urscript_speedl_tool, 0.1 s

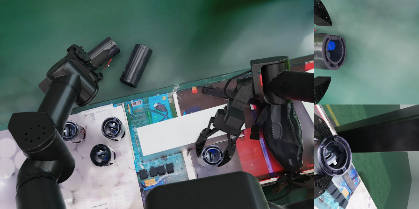R 161 1105 32, -36 48 -80, -91 0 41, 62. L -236 1194 363, 6 95 32, -63 -21 75, 93. Camera 1206, 0 98 18, 100 0 0

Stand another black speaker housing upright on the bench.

speedl(in_tool([-0.003, 0.012, 0.014, 0.00, 0.00, 0.00]), a=5) # right
rq_move(43) # right
speedl(in_tool([-0.003, -0.007, 0.000, 0.07, 0.00, -0.02]), a=5) # left
rq_move(126) # left
